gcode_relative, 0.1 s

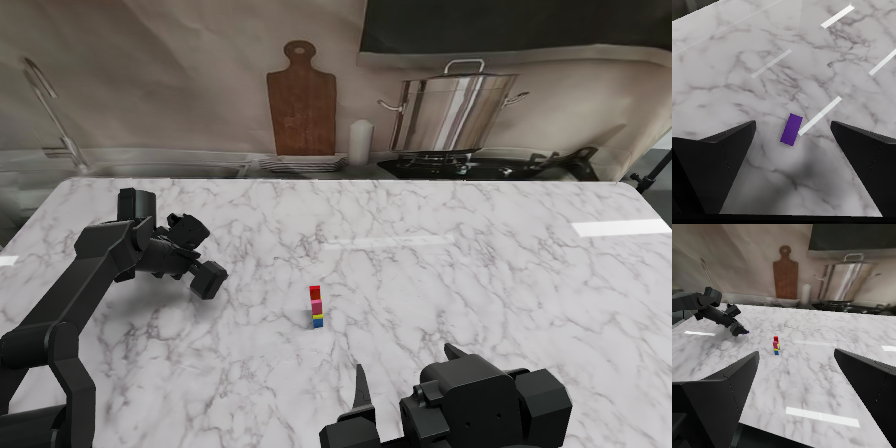R 283 -75 296, 88 21 -42, 22 -98 -1, 86. L 583 253 43, 45 -34 -82, -60 -80 0, 85. Camera 165 -6 621, 68 -1 -73, -1 -100 0

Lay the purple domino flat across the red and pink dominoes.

T1 G91 G1 X0.0 Y0.0 Z0.0 A0.0 B0.0 C0.0 S86.0
T2 G91 G1 X0.0 Y0.2 Z-2.1 A-0.1 B0.1 C0.2 S48.0
